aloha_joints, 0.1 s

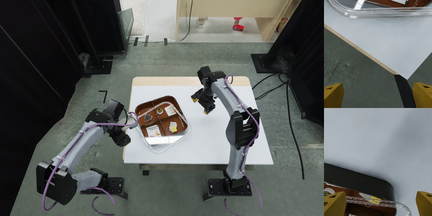R joints 16 116 107 -77 -4 67, 385 -187 142, 4 9 -100, -78 -63 -8, 69. L joints -21 72 58 -65 6 33, 215 212 145, 15 -16 -98, -81 -59 -2, 69. Camera -131 5 982, 51 2 -86, 1 -100 -1
[-0.360, 1.251, 1.017, -1.139, 0.103, 0.571, 0.74, 0.278, 2.032, 1.864, -1.342, -0.071, 1.172, 0.74]

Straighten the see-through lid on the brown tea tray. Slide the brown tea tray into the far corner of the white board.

[-0.452, 1.309, 0.968, -1.060, 0.125, 0.662, 0.73, 0.307, 2.161, 1.968, -1.352, -0.173, 1.436, 0.73]
